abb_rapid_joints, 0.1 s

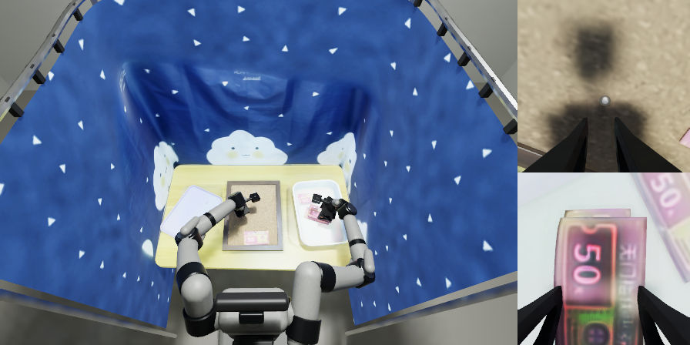R joints -21 51 -18 -83 -6 15 -71, 500 -343 48, 14 38 -91, 93 -37 -1, 60. L joints -52 15 -63 -69 17 59 -38, 512 61 40, 7 -12 -99, -89 -46 -1, 22. Camera -112 -25 1343, 56 0 -83, -2 -100 -1
T_ROB_R: MoveAbsJ [-21.5,50.9,-17.6,-82.7,-5.9,15.2,-71.2], vmax, fine, tool0;
T_ROB_R: g_MoveTo 60.3;
T_ROB_L: MoveAbsJ [-52.0,15.4,-62.5,-68.6,17.5,59.0,-38.0], vmax, fine, tool0;
T_ROB_L: g_MoveTo 22.0;

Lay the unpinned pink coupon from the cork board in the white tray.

T_ROB_R: MoveAbsJ [-21.0,48.7,-17.4,-80.7,-7.5,12.7,-70.5], vmax, fine, tool0;
T_ROB_R: g_MoveTo 56.2;
T_ROB_L: MoveAbsJ [-51.2,12.9,-61.9,-66.1,16.3,59.2,-38.2], vmax, fine, tool0;
T_ROB_L: g_MoveTo 22.3;
